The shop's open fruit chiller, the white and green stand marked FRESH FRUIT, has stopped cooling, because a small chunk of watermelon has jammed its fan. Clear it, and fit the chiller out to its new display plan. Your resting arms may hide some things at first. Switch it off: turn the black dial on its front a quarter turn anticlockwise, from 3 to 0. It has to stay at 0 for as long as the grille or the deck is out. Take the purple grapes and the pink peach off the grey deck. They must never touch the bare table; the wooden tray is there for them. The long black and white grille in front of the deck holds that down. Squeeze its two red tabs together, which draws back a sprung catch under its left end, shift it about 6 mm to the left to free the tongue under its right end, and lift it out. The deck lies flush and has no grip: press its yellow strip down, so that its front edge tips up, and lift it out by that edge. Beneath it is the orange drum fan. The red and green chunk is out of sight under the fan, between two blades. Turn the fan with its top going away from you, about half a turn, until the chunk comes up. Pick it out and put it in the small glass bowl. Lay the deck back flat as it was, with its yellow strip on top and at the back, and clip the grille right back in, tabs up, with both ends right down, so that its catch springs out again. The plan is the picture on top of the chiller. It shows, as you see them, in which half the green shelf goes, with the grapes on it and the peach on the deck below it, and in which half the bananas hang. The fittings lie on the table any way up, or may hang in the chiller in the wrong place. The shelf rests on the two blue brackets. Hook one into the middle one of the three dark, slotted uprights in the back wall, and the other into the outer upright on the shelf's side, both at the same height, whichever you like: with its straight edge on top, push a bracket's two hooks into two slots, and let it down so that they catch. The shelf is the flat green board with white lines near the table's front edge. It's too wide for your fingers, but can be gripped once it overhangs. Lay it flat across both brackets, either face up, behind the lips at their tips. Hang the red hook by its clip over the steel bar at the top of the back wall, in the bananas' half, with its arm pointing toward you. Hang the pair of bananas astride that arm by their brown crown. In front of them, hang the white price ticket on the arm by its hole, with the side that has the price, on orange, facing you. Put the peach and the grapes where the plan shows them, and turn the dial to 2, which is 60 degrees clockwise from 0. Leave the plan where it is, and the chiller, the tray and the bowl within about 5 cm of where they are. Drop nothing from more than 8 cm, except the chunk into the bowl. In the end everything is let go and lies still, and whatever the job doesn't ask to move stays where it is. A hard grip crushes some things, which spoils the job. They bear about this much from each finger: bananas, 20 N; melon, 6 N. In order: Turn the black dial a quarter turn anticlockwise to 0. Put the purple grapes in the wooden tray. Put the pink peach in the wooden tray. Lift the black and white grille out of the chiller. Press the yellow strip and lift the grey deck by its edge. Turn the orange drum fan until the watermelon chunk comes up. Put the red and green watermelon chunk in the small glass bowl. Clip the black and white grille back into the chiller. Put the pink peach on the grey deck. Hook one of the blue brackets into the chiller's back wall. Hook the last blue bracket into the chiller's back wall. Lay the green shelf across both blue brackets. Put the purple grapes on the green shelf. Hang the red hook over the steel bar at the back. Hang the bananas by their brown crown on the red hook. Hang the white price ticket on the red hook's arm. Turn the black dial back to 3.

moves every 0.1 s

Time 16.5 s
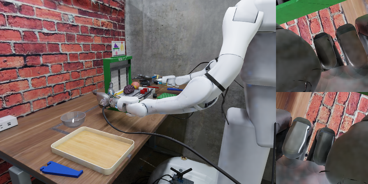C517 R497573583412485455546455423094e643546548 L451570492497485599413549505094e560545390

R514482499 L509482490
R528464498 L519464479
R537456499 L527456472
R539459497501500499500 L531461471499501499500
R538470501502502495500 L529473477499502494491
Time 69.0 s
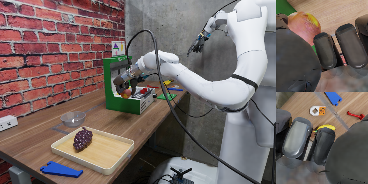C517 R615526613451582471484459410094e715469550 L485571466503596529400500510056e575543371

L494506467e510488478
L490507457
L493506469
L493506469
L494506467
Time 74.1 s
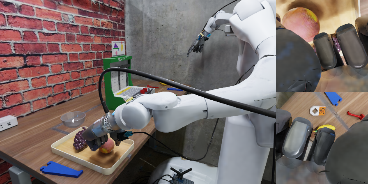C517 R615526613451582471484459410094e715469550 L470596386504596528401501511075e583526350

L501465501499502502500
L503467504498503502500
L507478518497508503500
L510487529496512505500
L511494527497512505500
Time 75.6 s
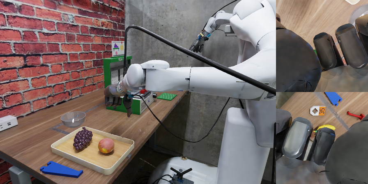C517 R615526613451582471484459410094e715469550 L481579421492599515420484558075e580521347

L511494534497513506500
L510494531498512505500
L510494531497512505500
L511494533496514506500
L510494530497512505500
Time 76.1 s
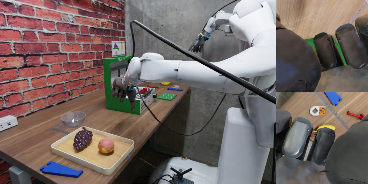C517 R615526613451582471484459410094e715469550 L485576437485598512437481575075e573519349

L509494529497512505500
L511494533496514506500
L510494528497512505500
L509494528497512505500
L510495532496514506500
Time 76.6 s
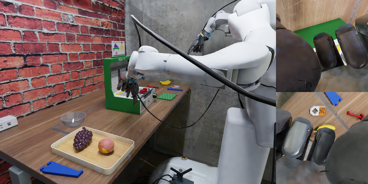C517 R615526613451582471484459410094e715469550 L490573451478597510456481588075e565517352

L509495527498512505500
L508494527498510505500
L509494531497511505500
L512492536497512505500e477496514
L511492536497512506500
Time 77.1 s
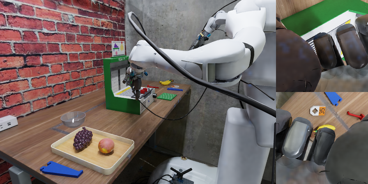C517 R615526613451582471484459410094e715469550 L494571466472596511475482595075e555516358

L510492536497513506500
L511492536497513506500
L510491537497513506500
L511490538498513506500
L509491535498512505500
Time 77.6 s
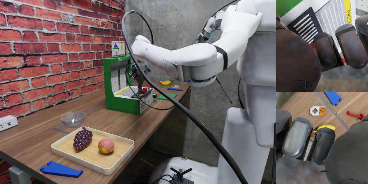C517 R615526613451582471484459410094e715469550 L499568482466593512497486599075e544518369

L509491534498512505500
L510491536497513506500
L509492533498512506500
L509492533498512506500
L510492535497513506500
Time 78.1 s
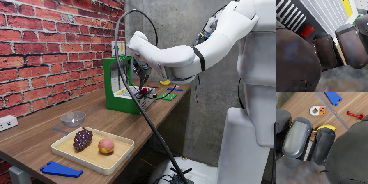C517 R615526613451582471484459410094e715469550 L503566496460591515516491598075e536520383

L510492532497512505500
L509493531498511505500
L507496528497511505500e483487528
L509496526498511504500e484484524
L504497517498507504500
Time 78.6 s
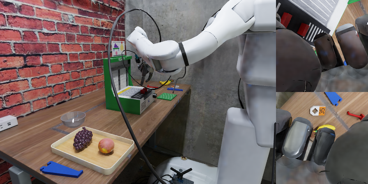C517 R615526613451582471484459410094e715469550 L507563510456588519536498593075e528516398

L503504509499503502500
L502510505
L503512503e498496498
L504512502e497495497
L501510500499501501500
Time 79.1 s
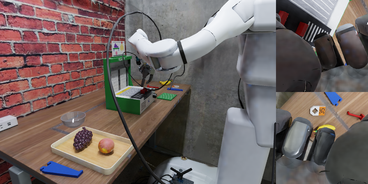C517 R615526613451582471484459410094e715469550 L508566513455587520538499592075e526515399

L501508501
L501507502
L502508502
L503507501
L503505500
